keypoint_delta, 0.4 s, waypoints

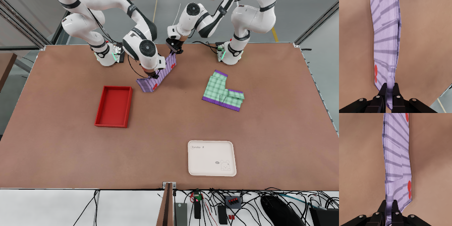R -142 761 544, -12 95 29, 78 27 -57, 12. L 7 771 747, -30 94 14, -76 -33 56, 12. Camera 939, -1 94 33, 100 2 0

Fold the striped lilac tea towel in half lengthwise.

R571537441472481520450483534 L580528443474483503454482517
